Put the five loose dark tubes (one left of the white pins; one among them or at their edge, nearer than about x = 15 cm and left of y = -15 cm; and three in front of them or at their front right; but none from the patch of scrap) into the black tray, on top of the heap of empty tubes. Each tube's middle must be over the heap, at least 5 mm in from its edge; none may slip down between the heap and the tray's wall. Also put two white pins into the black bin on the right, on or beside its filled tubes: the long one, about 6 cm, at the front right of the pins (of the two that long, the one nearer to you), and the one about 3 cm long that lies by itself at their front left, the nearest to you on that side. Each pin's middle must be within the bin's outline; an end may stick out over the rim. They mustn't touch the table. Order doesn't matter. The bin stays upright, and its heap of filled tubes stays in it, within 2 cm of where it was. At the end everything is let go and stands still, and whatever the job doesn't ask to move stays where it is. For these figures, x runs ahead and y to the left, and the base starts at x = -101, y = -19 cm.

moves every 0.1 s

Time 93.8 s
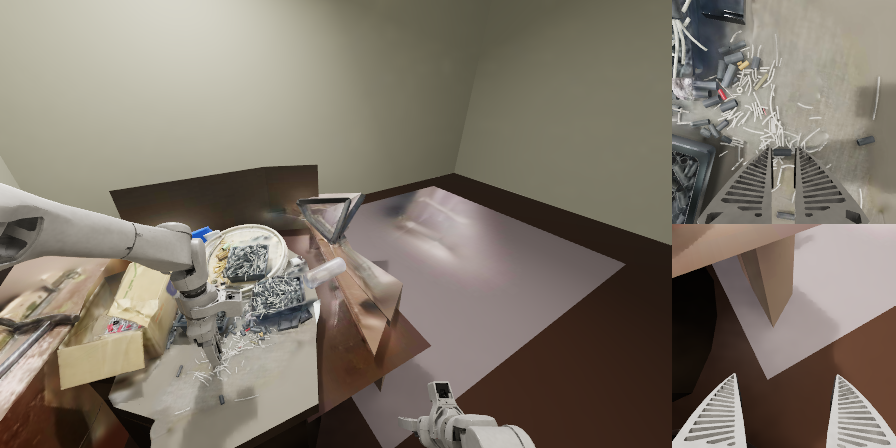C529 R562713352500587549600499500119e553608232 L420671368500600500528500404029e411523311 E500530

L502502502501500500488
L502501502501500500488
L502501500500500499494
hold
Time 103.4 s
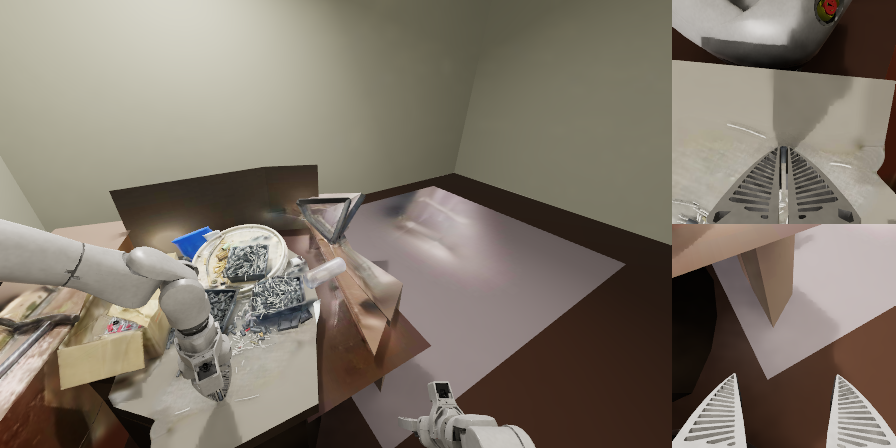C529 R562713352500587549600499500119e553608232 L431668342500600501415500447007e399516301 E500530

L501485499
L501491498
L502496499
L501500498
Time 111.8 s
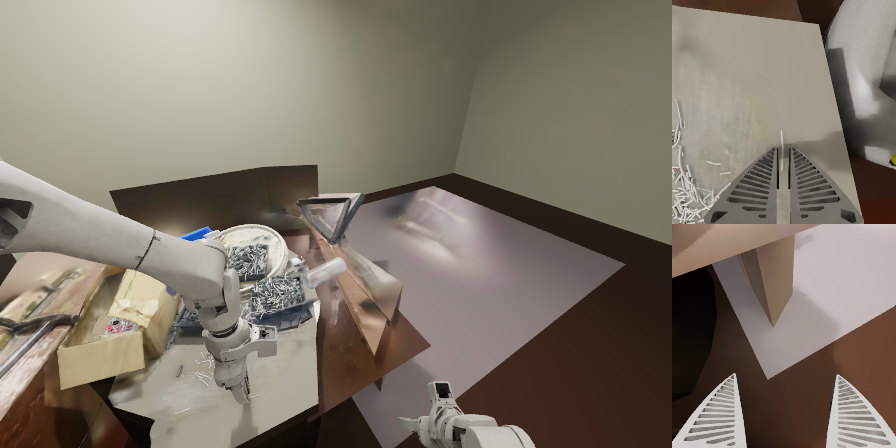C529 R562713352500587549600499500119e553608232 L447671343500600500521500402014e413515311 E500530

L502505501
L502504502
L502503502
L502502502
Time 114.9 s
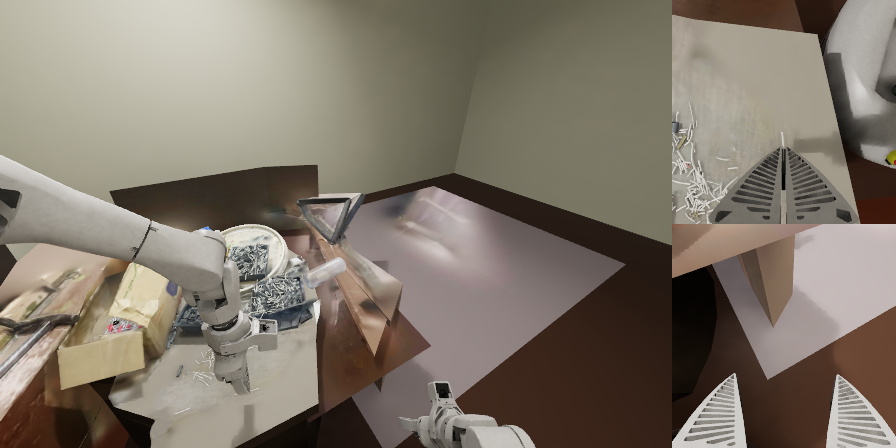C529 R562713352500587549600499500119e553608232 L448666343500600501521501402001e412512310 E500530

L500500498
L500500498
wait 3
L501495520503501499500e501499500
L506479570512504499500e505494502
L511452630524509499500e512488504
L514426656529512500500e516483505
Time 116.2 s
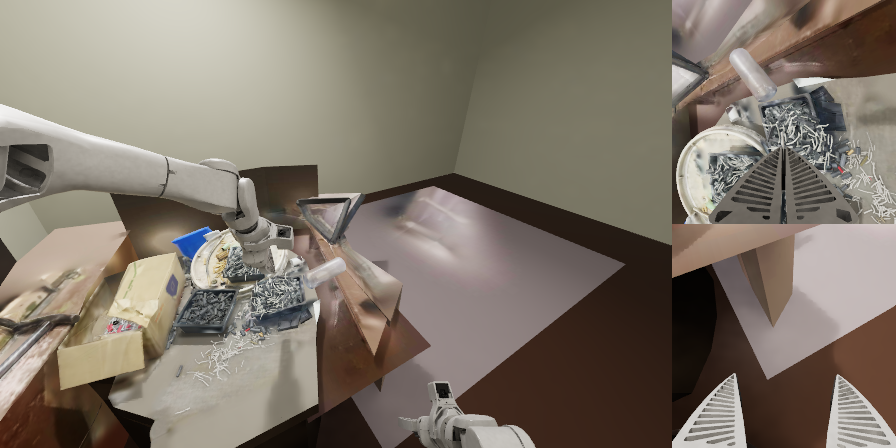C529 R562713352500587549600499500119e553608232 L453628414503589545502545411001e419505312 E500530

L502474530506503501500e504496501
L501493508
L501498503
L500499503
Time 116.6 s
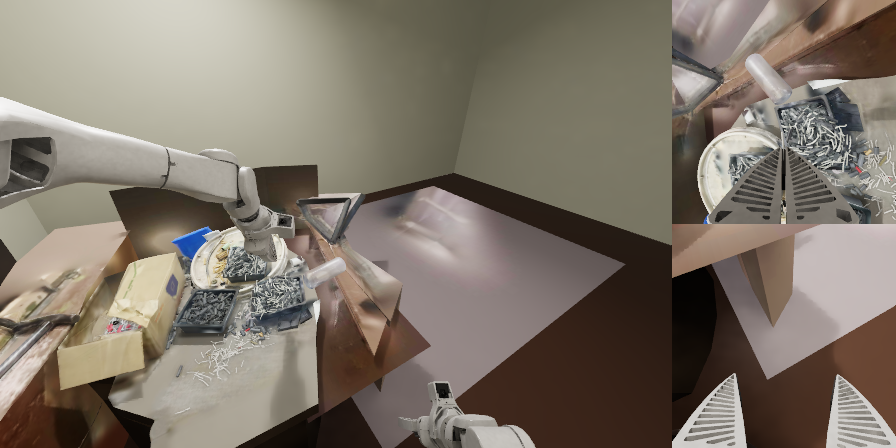C529 R562713352500587549600499500119e553608232 L454624418504588547501547412001e420504312 E500530

L500499503
L499499503
L499500502
hold
hold
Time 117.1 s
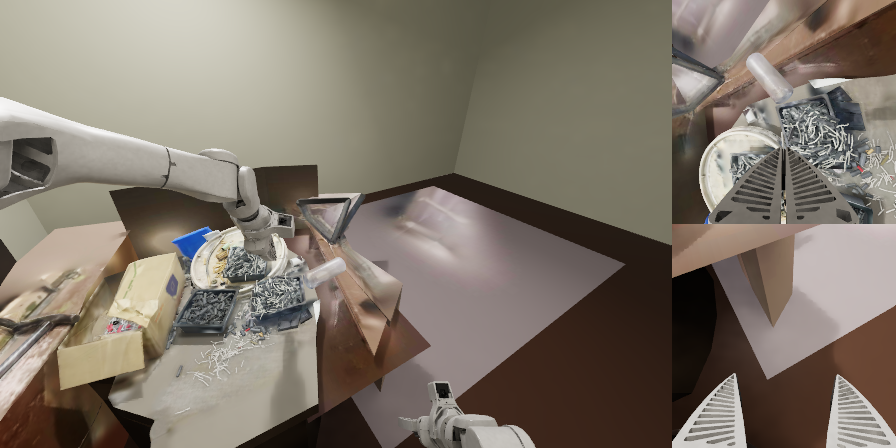C529 R562713352500587549600499500119e553608232 L454623419503588548501548412001e420504312 E500530

hold
L501506500
L501512500
L500516500
L500516501
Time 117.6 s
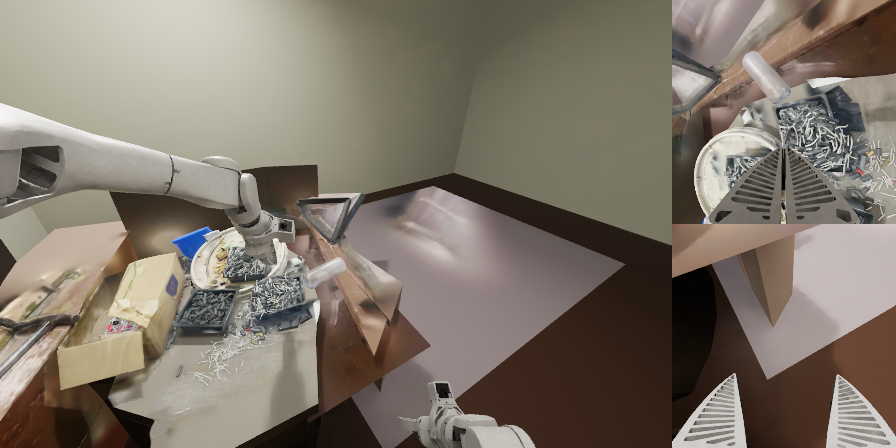C529 R562713352500587549600499500119e553608232 L454628418503588547501547412000e420506313 E500530

L500516501
L501516501
L501516501
L501515501
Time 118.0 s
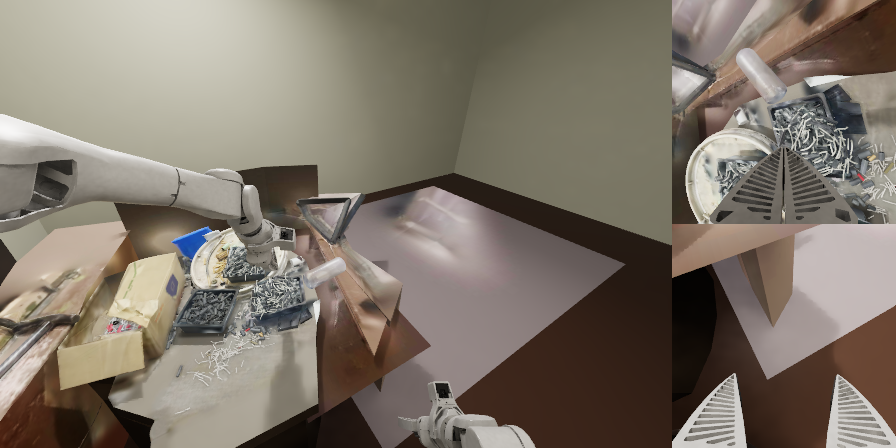C529 R562713352500587549600499500119e553608232 L454634418503588547501547412000e421510315 E500530

L500511500
L500511500
L500513501
L500515501
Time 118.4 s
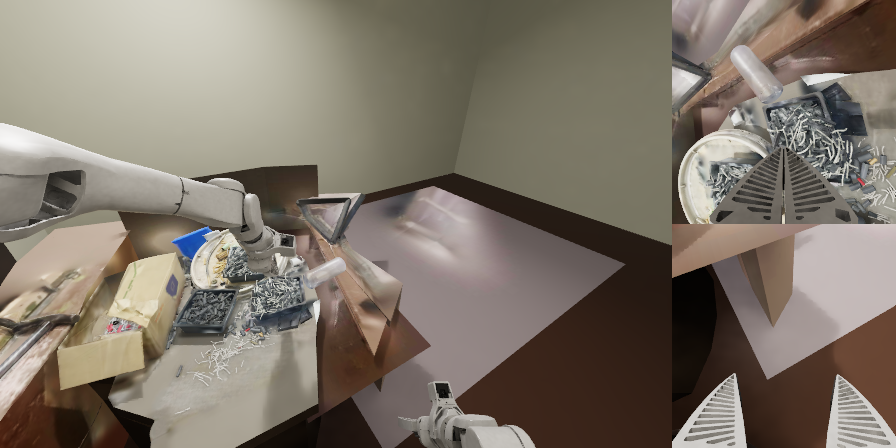C529 R562713352500587549600499500119e553608232 L454639418503588547501547412000e422513316 E500530

L500514501
L501513501
L501511501
L500507501501500500514
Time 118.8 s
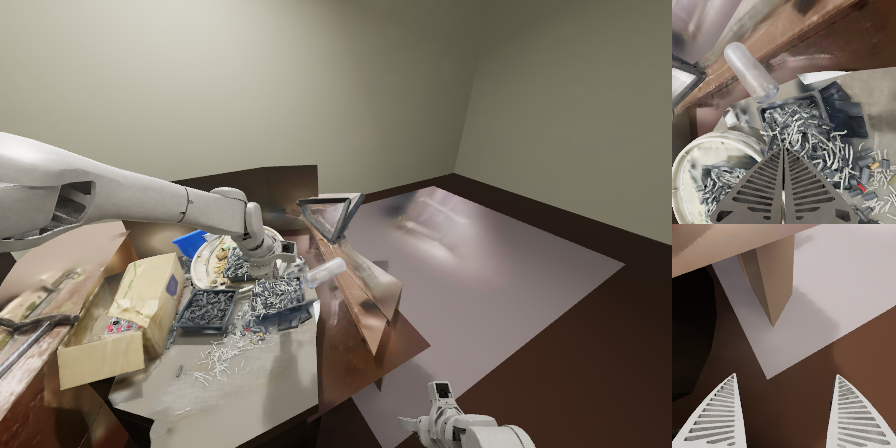C529 R562713352500587549600499500119e553608232 L454643418503588548501548412002e423516317 E500530

L500503501501500500514
L500501500500500500510
L501500500
L500494500
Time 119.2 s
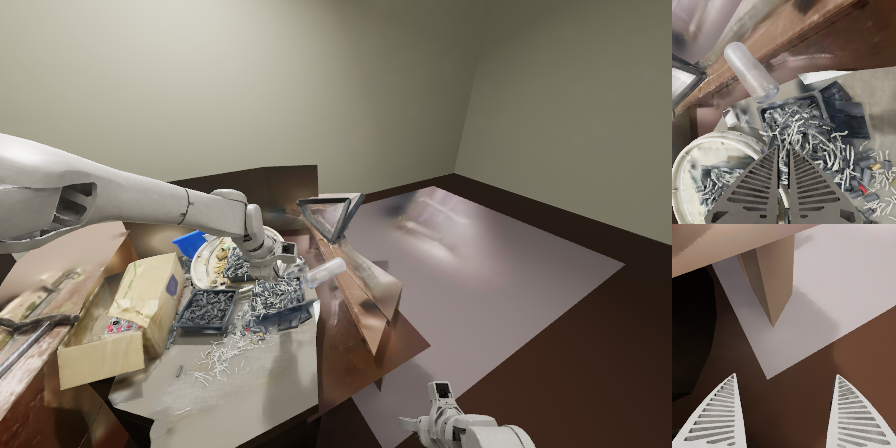C529 R562713352500587549600499500119e553608232 L454643419504588548501548412012e423516316 E500530

L500488500
L500484500
L499484500
L499485500
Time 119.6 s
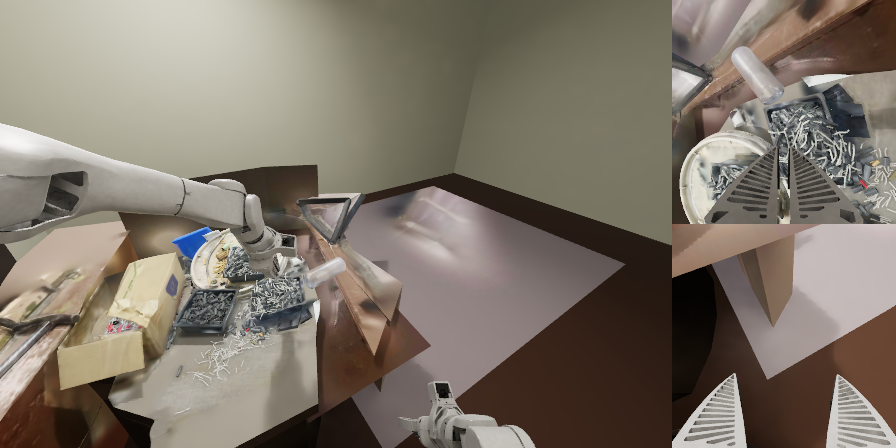C529 R562713352500587549600499500119e553608232 L454637419504588548500548412012e422512316 E500530

L498486499
L498492498
L498498498
L499502498
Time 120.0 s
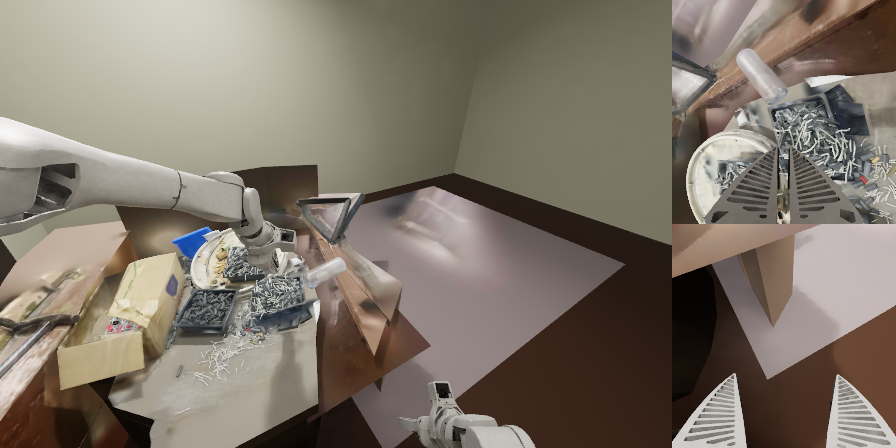C529 R562713352500587549600499500119e553608232 L454634419504587548500548412012e421510315 E500530

L499502498
L499502498
L499502498
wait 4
L487504493499498501500e494499497
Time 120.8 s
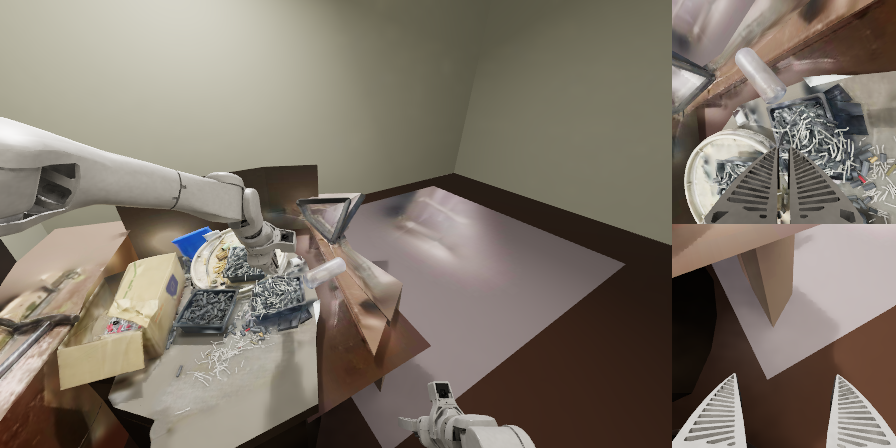C529 R562713352500587549600499500119e553608232 L453635418503588548501548412012e420510314 E500530

L453515471494494503500e480497489
L415529438488488504500e463495478
L396538405483484502500e449495466
L406542377480481499500e444498455
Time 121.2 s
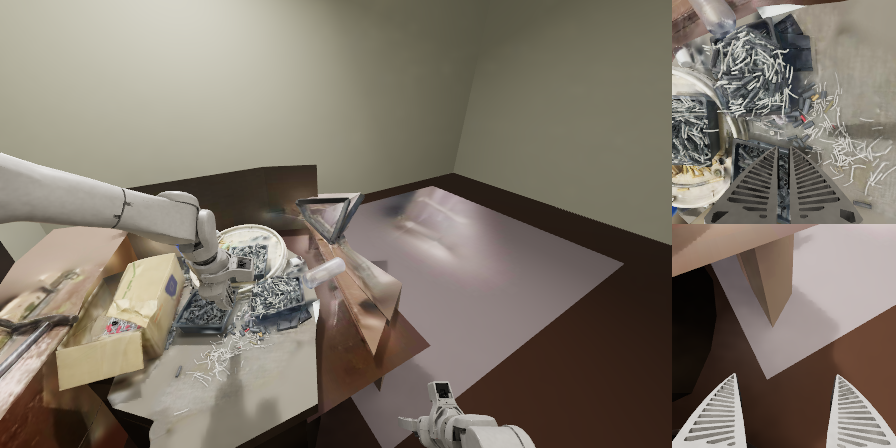C529 R562713352500587549600499500119e553608232 L420649387492596528514529405012e406510305 E500530

L435541364480481495500e446503450
L470537367481483491500e454508450
L498526393485486490500e466510457
L509513435491491493500e480509472
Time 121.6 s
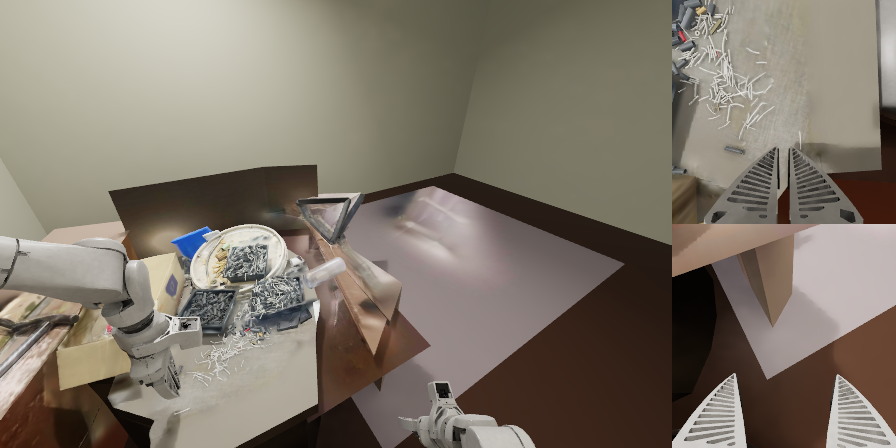C529 R562714352500587549600499500119e553608232 L408663339498600502536503407012e390512288 E500530

L506504475497497497500e492504488
L502500496
L500499503
L500500503
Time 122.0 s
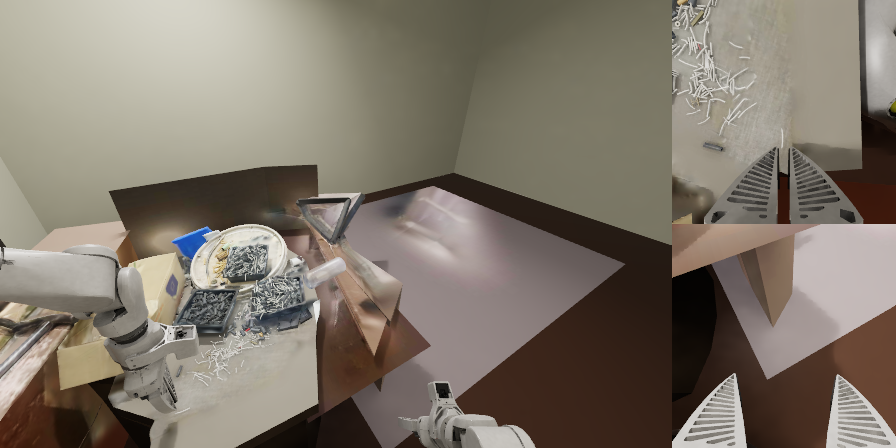C529 R562714352500587549600499500119e553608232 L409664334500600500538500407012e388513286 E500530

L500500503
L500500503
L500500502
L500500502
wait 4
L501506501
L503511502
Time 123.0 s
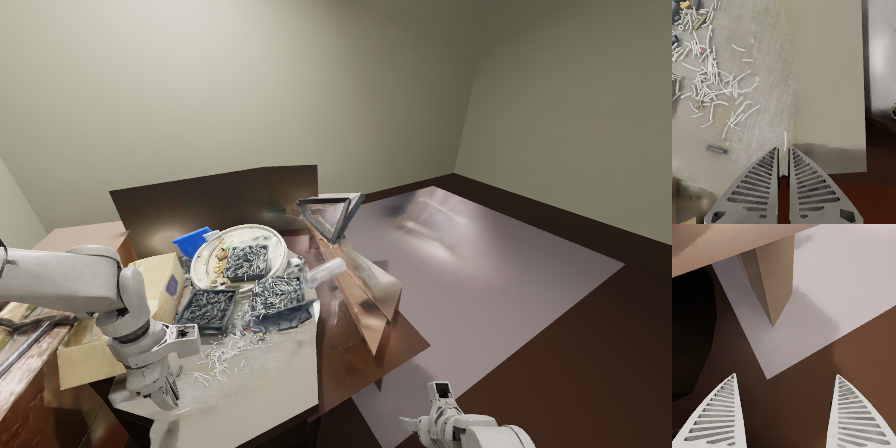C529 R562714352500587549600499500119e553608232 L409665336500600501537501407012e389513287 E500530

L504514500
L503514499
L503513498
L503511498
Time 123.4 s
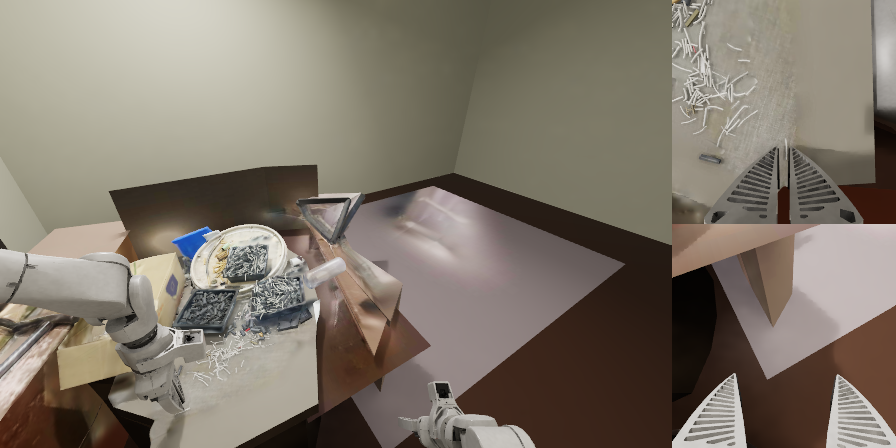C529 R562714352500587549600499500119e553608232 L411669337500600501537501407012e391516290 E500530

L502508498
L501507498
L501506498e505500507
L501504498e505499506
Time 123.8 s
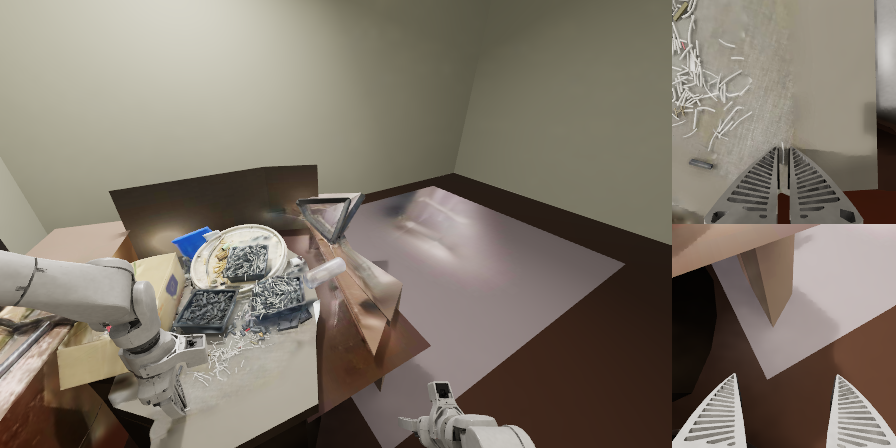C529 R562714352500587549600499500119e553608232 L411672336500600501537501407012e392516292 E500530

L500501502
hold
hold
L500501499
hold
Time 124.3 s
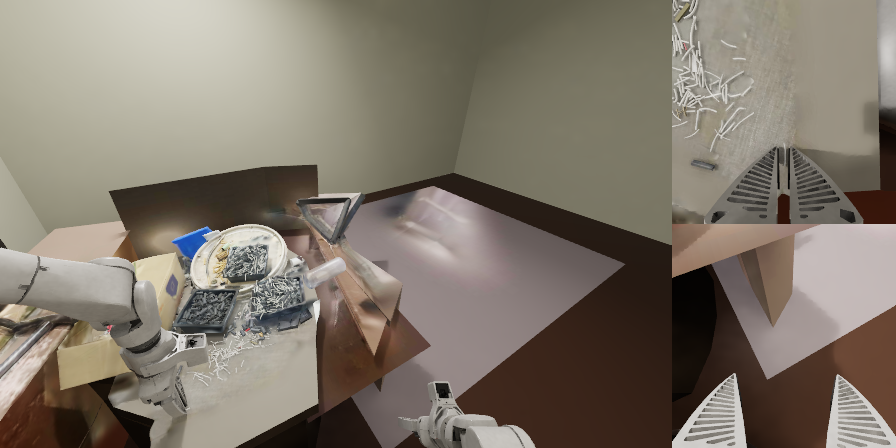C529 R562713352500587549600499500119e553608232 L411672336500600501537501407012e392516293 E500530

L500501499499499500495
L500501499499500500495
hold
hold
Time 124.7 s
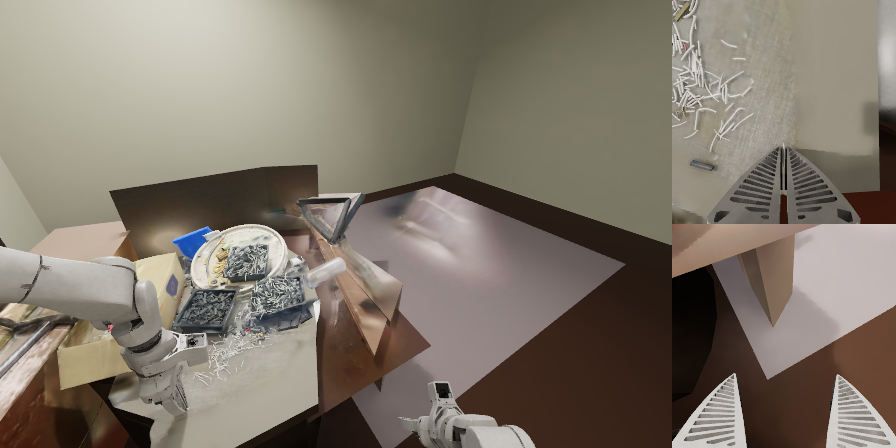C529 R562713352500587549600499500119e553608232 L411672336500600500538500407004e393516293 E500530

hold
L499501499
hold
hold
L500501499500500500496
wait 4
L500501500500500500508
hold
hold
hold
L500495500
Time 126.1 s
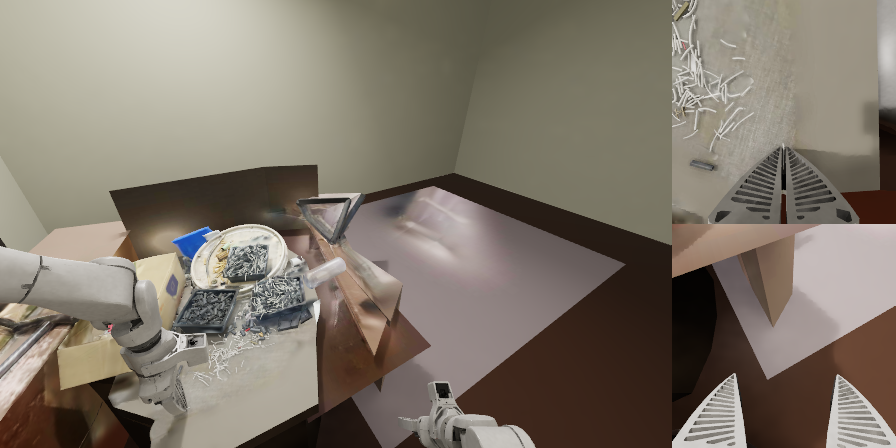C529 R562713352500587549600499500119e553608232 L411672336500600500537500407001e393516293 E500530

L500489500
L501484501
L501482503
L501488503
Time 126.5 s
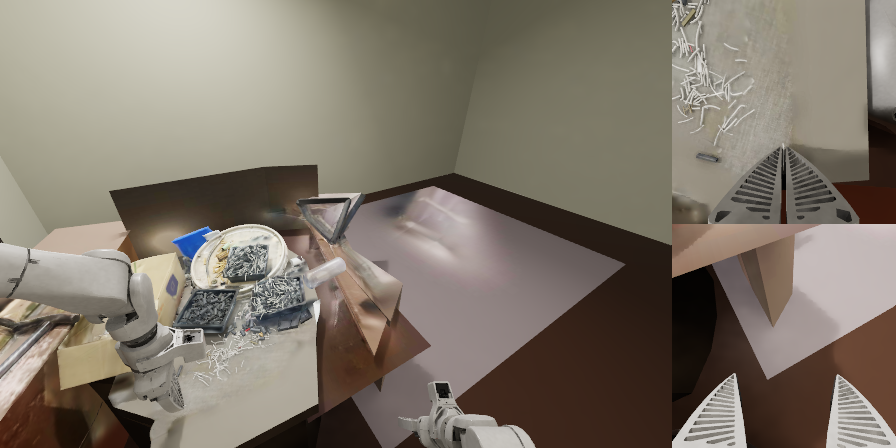C529 R562713352500587549600499500119e553608232 L411667336500600500537500407001e391514291 E500530

L501494503
L501498501
L501498501
L501498501
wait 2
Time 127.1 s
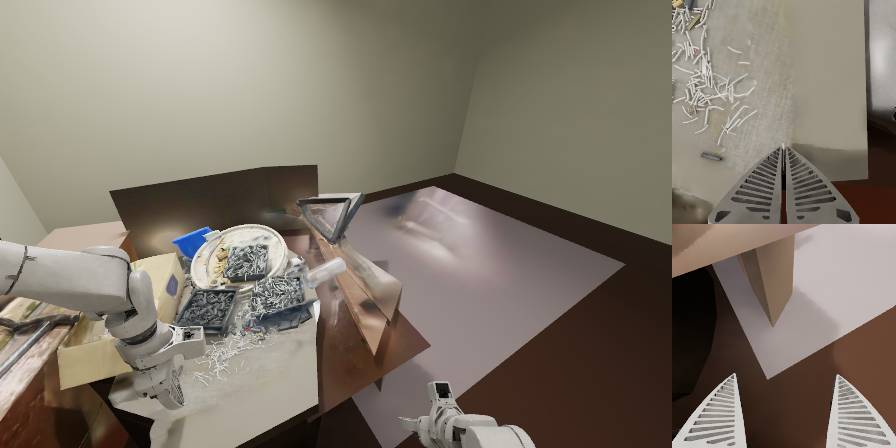C529 R562713352500587549600499500119e553608232 L411666336500600500537500407001e392513291 E500530

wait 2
L498499506501499500500e502499502
L492495523502496502500e508496511
L487488548505493504500e519492522
L487481571508491506500e529490532
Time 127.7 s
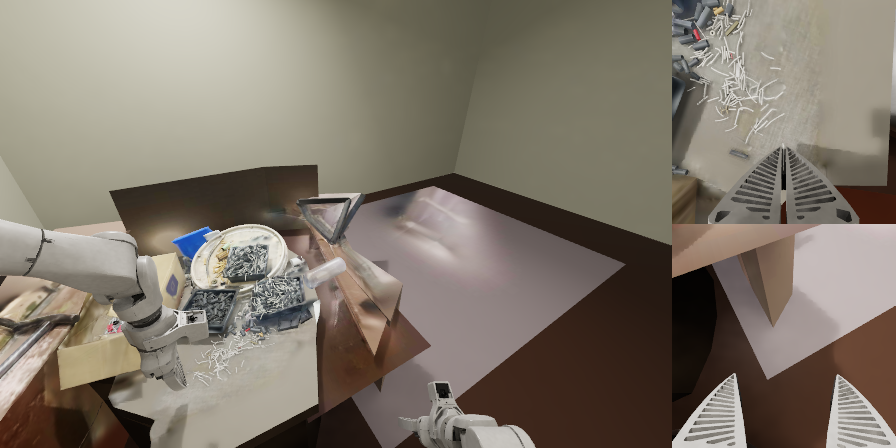C529 R562713352500587549600499500119e553608232 L409663349497600505544506410001e397511296 E500530

L497474589510490506500e539490538
L513468600513489504500e548491540
L534464604514489501500e555493539
L556460604515490497500e560496535
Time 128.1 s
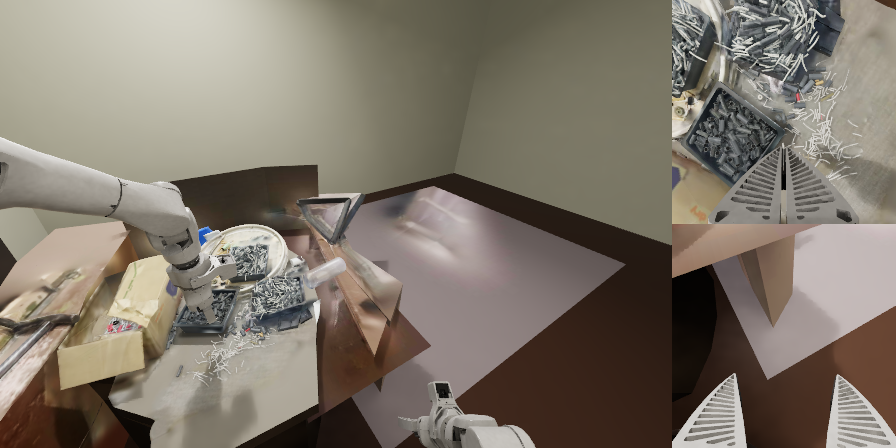C529 R562713352500587549600499500119e553608232 L418648389493597522558522422001e415507310 E500530

L574461594514491494500e561500530
L583464579513492492500e557502523
L580470560510494492500e550504516
L566478541507496493500e539505510
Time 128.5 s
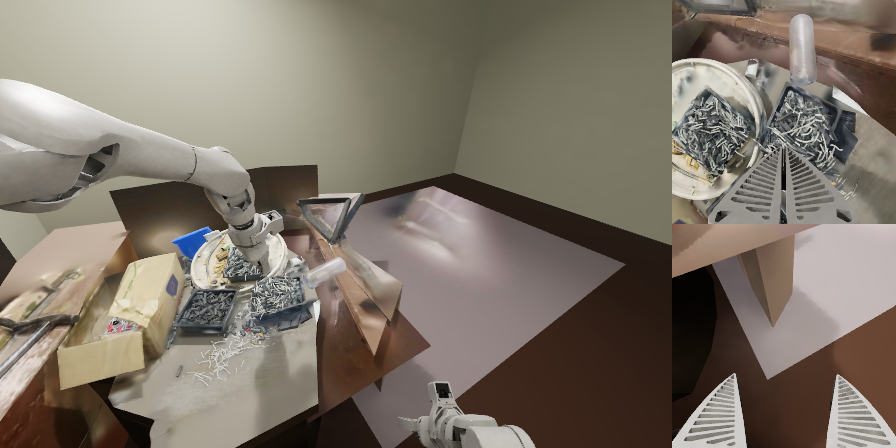C529 R562713352500587549600499500119e553608232 L449634418501593537569526432001e435507318 E500530

L542488522504497496500e525504506
L517497508e511502503
L503501502
hold
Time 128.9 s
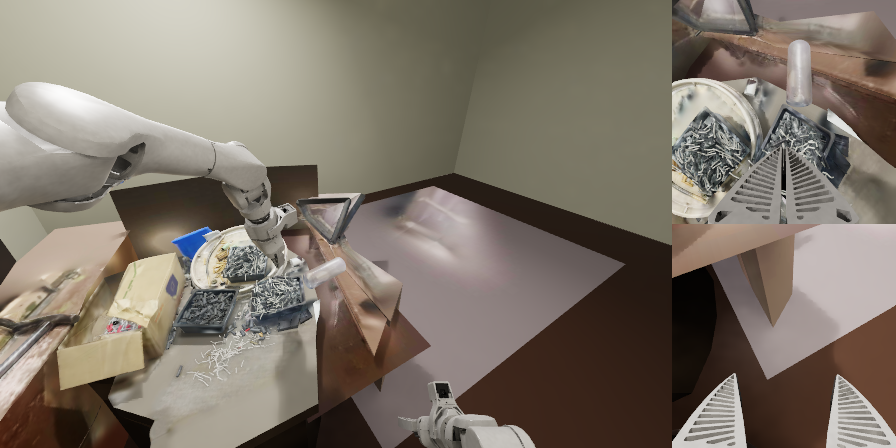C529 R562713352500587549600499500119e553608232 L457632422503592539571526434001e440508319 E500530

hold
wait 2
L499507500
L499513500
L501516501
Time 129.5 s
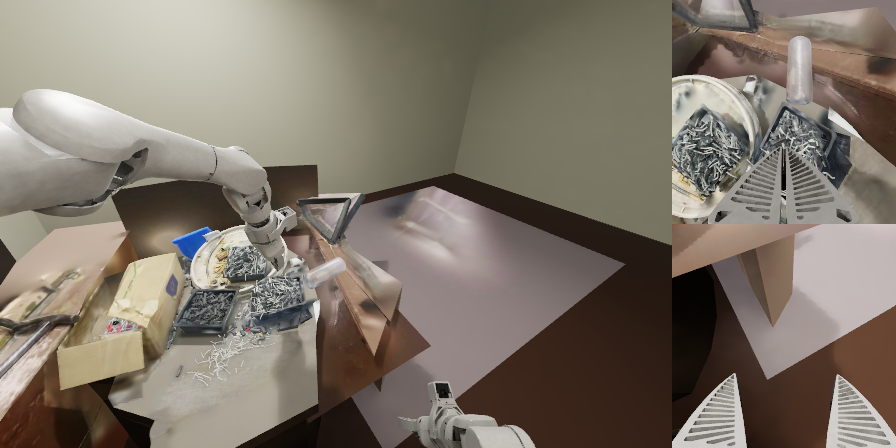C529 R562713352500587549600499500119e553608232 L456635421502592539571526435001e440509320 E500530

L501516501
L501515501
L500515501
L500516501
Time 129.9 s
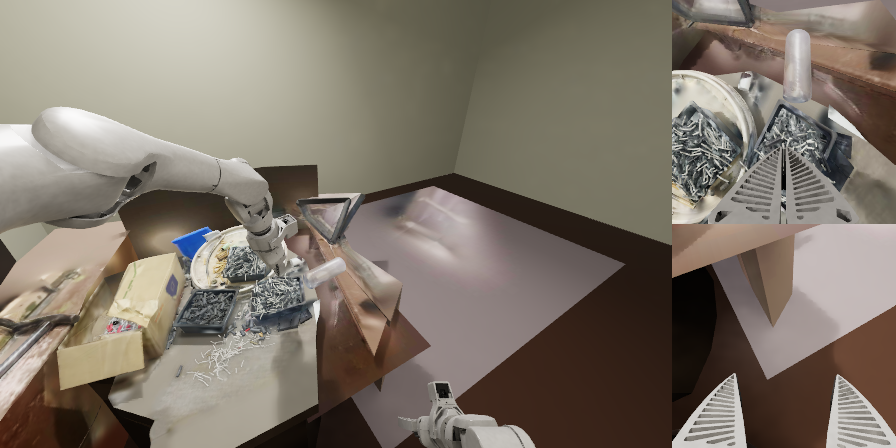C529 R562713352500587549600499500119e553608232 L457641421503592539571525435001e441513321 E500530

L499513502
L499507502500501500519
L500503502500501500519
L501500501501500500512
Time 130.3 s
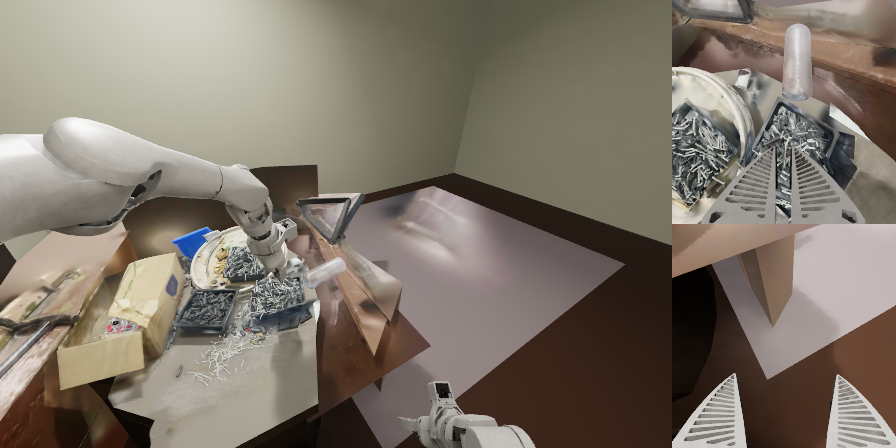C529 R562713352500587549600499500119e553608232 L456643422502592539571526434018e442515321 E500530

hold
L503493500
L503486501
L502484500
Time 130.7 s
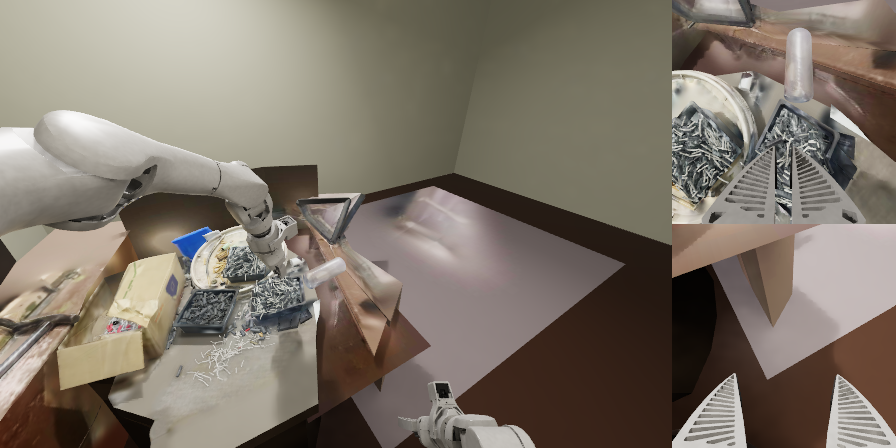C529 R562713352500587549600499500119e553608232 L456640422502592540571527435019e441513321 E500530

L501484500
L502485499
L502485499
L501487499
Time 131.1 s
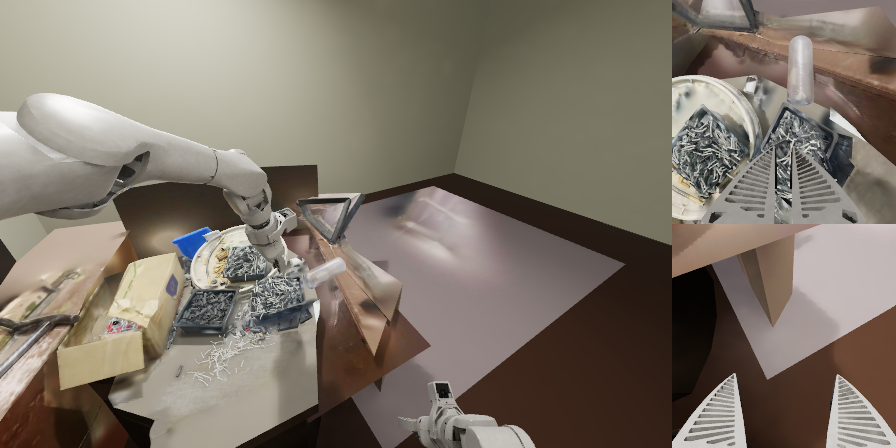C529 R562713352500587549600499500119e553608232 L456634422502592540571527435019e440509320 E500530

L501487499
L501488498
L502492498
L502497499
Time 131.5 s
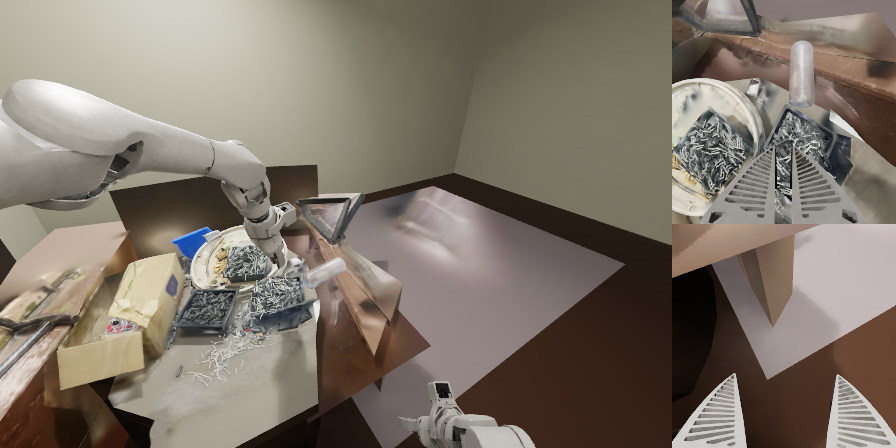C529 R562713352500587549600499500119e553608232 L456631422502592540571527435019e440507319 E500530

L502500498
hold
hold
hold
hold
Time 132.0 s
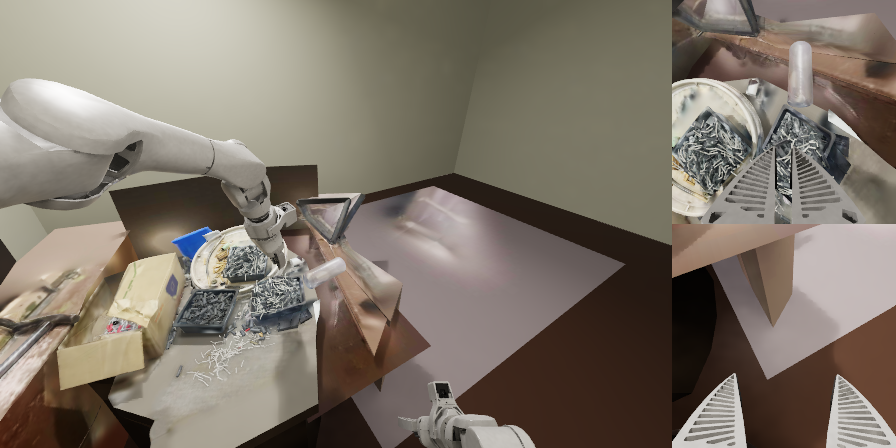C529 R562713352500587549600499500119e553608232 L457631422503592539571526435019e439507319 E500530

L490504497499497499500e496502500
L465515486496489498500e484504498
L432529468493479497500e468508495
L408543446490470495500e454511490
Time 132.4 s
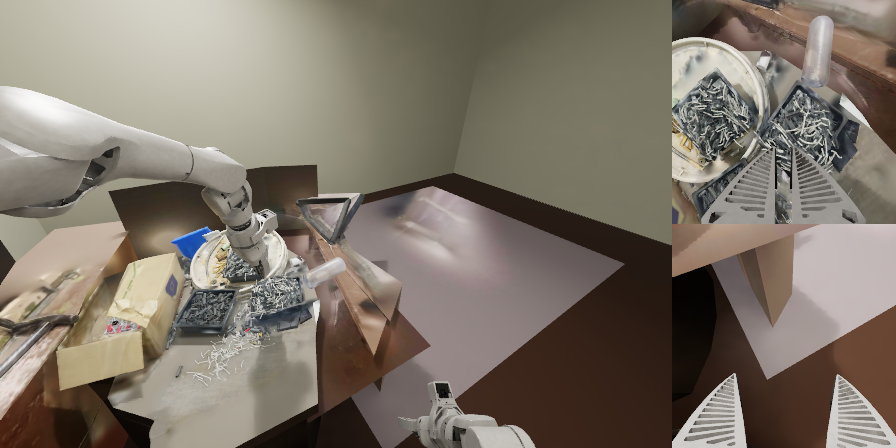C529 R562713352500587549600499500119e553608232 L439638413499594533584519449019e431509318 E500530

L399551423487465494500e445514484
L405551406484463494500e443516479
L421548397483465494500e447517475
L440542398484469494500e454516474
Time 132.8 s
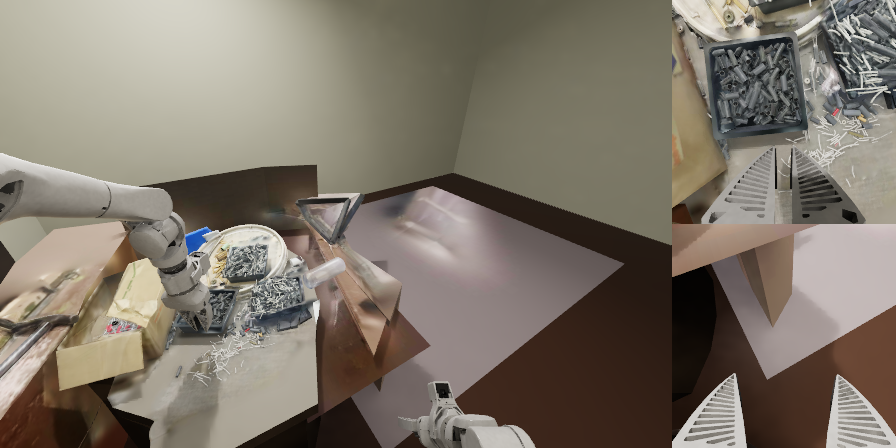C529 R562713352500587549600499500119e553608232 L405657377496599511600504494019e411514310 E500530

L462531414487476494500e464513476
L480518446492485496500e478509484
L492508477496494499500e491505493
L498503493
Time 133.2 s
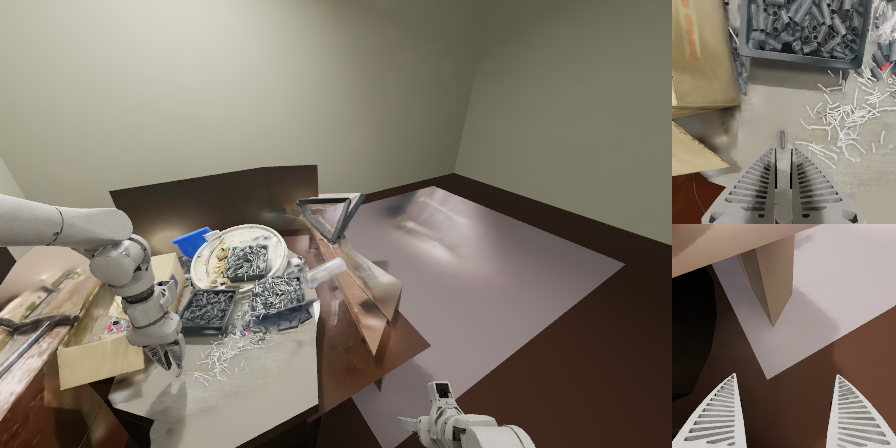C529 R562713352500587549600499500119e553608232 L398663359500600500599500511019e403517304 E500530

L499502498
L497501499
L498501499
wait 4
L498506503
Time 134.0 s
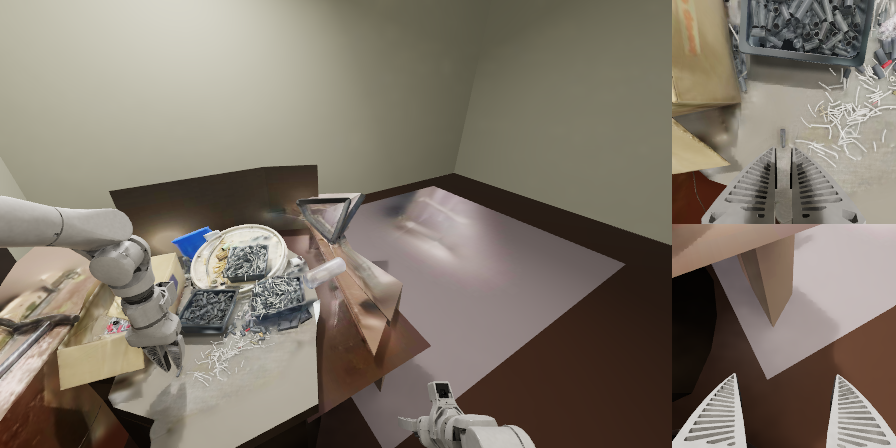C529 R562713352500587549600499500119e553608232 L397664358500600500599500511019e403518305 E500530

L498511505
L499513506500501500500
L499512506
L499507504
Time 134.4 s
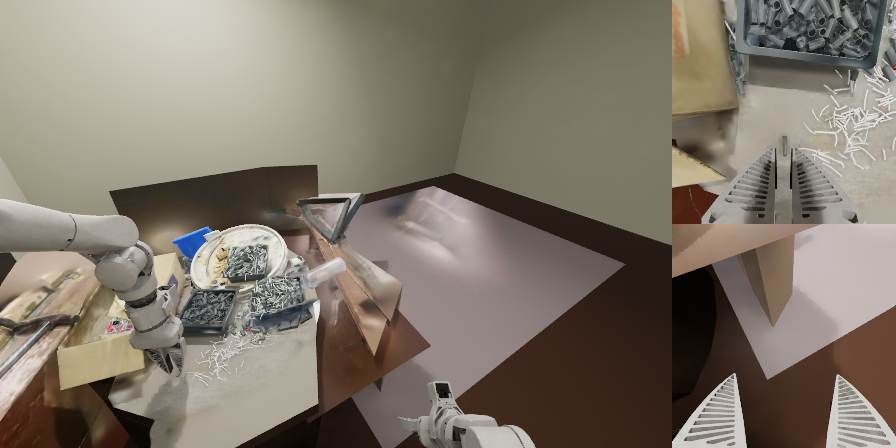C529 R562713352500587549600499500119e553608232 L397668360500600500599500511019e406522307 E500530

L499507504
L500508505
L500508505
L500506503
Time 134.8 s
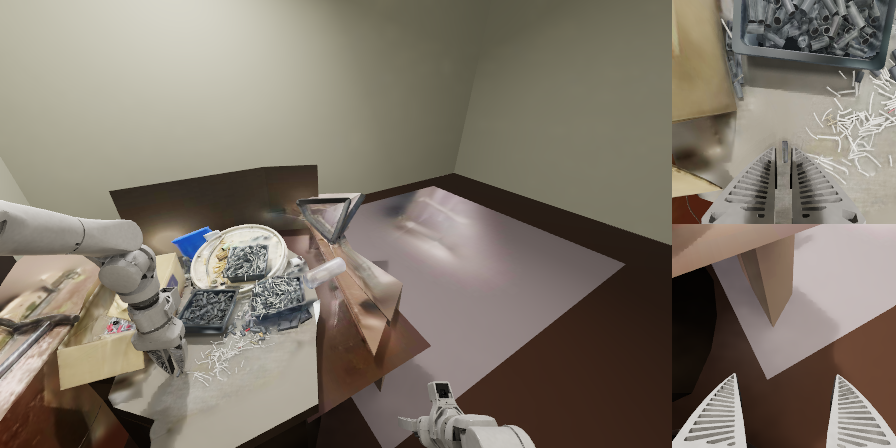C529 R562713352500587549600499500119e553608232 L396671361500600499599501511019e407524309 E500530

L500505502
L501503502
L501502502
L500501503501501500488
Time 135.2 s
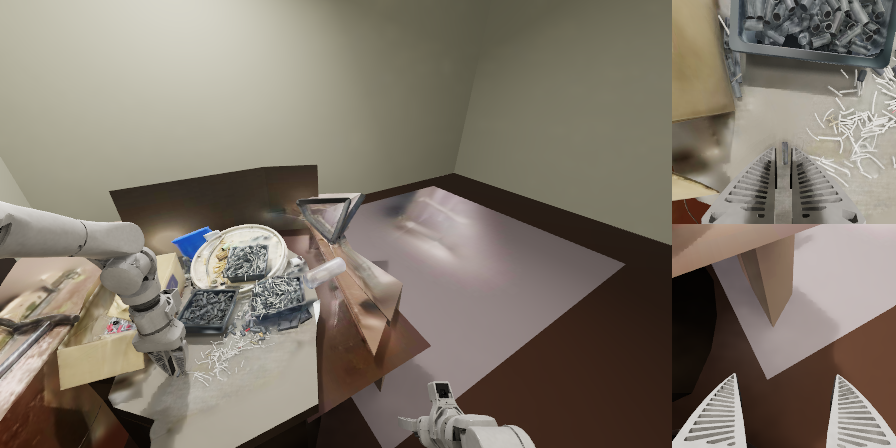C529 R562713352500587549600499500119e553608232 L396672361499600500599501511015e408525309 E500530

L500501502501501500488
L502501501
hold
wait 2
L501495501
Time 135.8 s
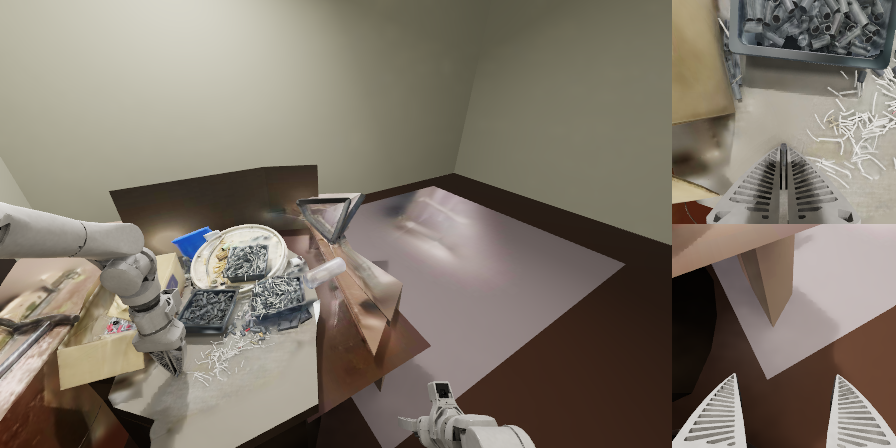C529 R562713352500587549600499500119e553608232 L397672361499600500599501510006e407524309 E500530

L501489501
L499485500
L499484499
L500489499
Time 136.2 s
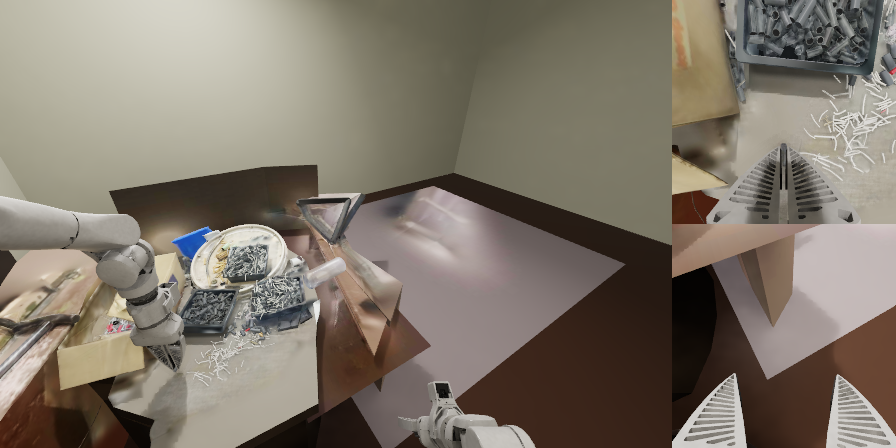C529 R562713352500587549600499500119e553608232 L396667362499600501600501510006e406521308 E500530

L501495499
L501499498
hold
hold
hold
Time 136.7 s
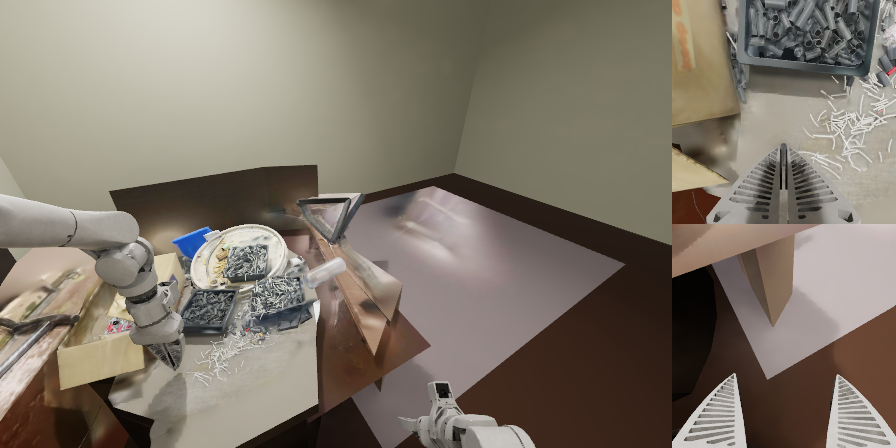C529 R562713352500587549600499500119e553608232 L397666362499600501600501510006e406520307 E500530

hold
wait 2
L501498511503501501500e500499500
L505490538510504504500e497493497
L512475571520507506500e494486494
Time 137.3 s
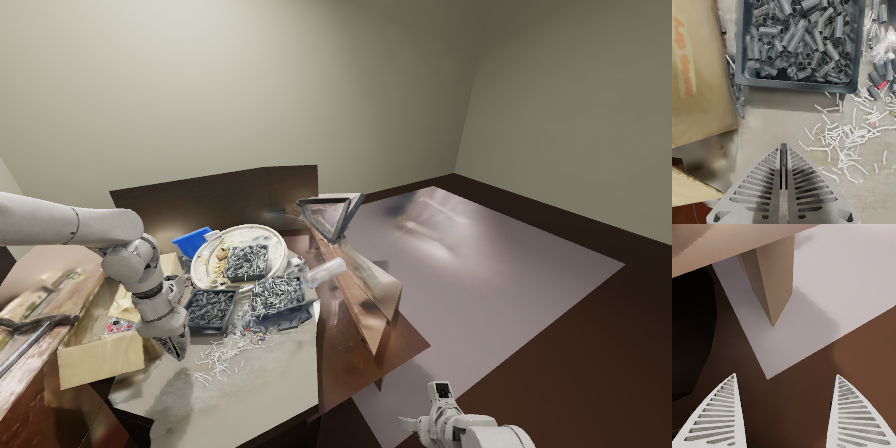C529 R562713352500587549600499500119e553608232 L398663371496599510600503506006e405519307 E500530

L519460587525507507500e492482491
L523451584525505506500e493483491
L518462557518503504500e495488493
L508482526508502501500e497495497
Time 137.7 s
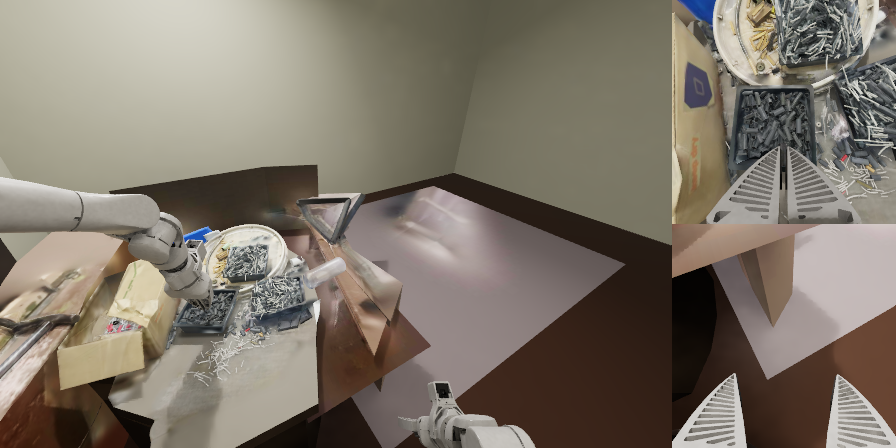C529 R562713352500587549600499500119e553608232 L406648397491593537600509502006e403513304 E500530

L501494509
L499499502
hold
hold
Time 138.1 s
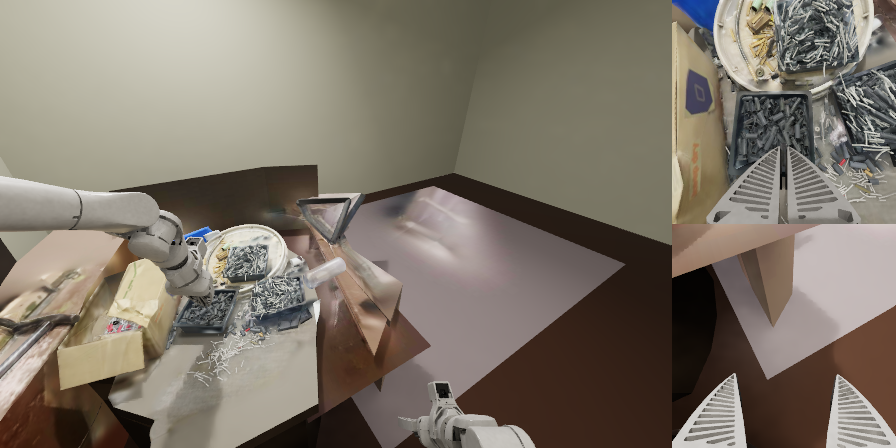C529 R562713352500587549600499500119e553608232 L406647398491592538600509502006e402513303 E500530

hold
hold
L501506501
L500512501
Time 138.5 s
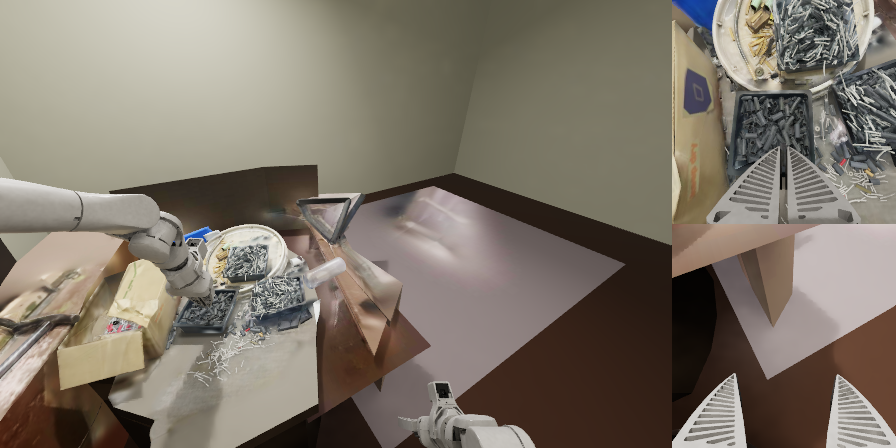C529 R562713352500587549600499500119e553608232 L406649398491592538600509501006e403514304 E500530

L500515501
L500515501
L500515502
L500514502
